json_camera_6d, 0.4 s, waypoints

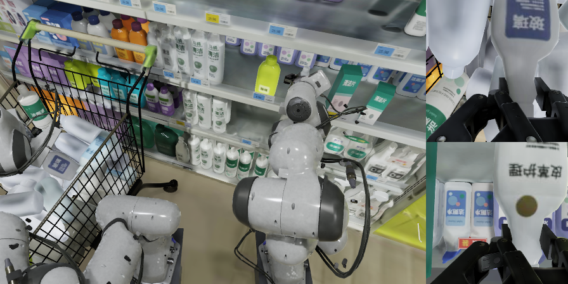R 351 -250 1040, 32 -47 82, -94 -27 22, 38. L -633 38 968, -24 30 92, -31 88 -36, 37. Camera 1141, 0 -60 -80
{"right": {"position": [0.351, -0.250, 1.040], "rotation": [-0.116, 0.840, 0.530, -0.939, -0.266, 0.216], "gripper": 0.038}, "left": {"position": [-0.633, 0.038, 0.968], "rotation": [0.922, 0.369, 0.119, -0.306, 0.881, -0.362], "gripper": 0.037}}

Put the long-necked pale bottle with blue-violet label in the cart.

{"right": {"position": [0.351, -0.250, 1.040], "rotation": [-0.117, 0.839, 0.531, -0.939, -0.267, 0.216], "gripper": 0.000}, "left": {"position": [-0.636, 0.041, 0.970], "rotation": [0.926, 0.359, 0.119, -0.295, 0.883, -0.365], "gripper": 0.000}}
